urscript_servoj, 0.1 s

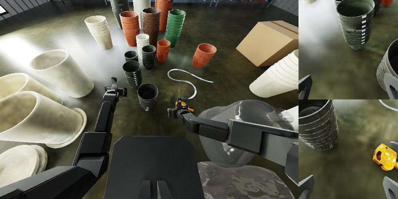R joints -23 37 80 -93 -61 -45 8, 488 -167 368, 69 16 -71, 24 -97 0, 99. L joints 6 -8 0 86 0 -1 -33, 612 266 466, 85 7 -52, 0 -99 -14, 99. Torso joints 220. Base. Camera 218 24 973, 50 1 -86, 1 -100 -1
servoj([-0.4090, 0.6474, 1.3904, -1.6240, -1.0623, -0.7793, 0.1385]) # right
rq_move(2) # right
servoj([0.1057, -0.1472, -0.0072, 1.4960, 0.0064, -0.0094, -0.5808]) # left
rq_move(1) # left
set_torso([0.220])
set_base([0.000, 0.000, 0.0000])

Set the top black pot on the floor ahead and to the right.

rq_move(2) # left
set_base([0.009, 0.002, 0.0041])
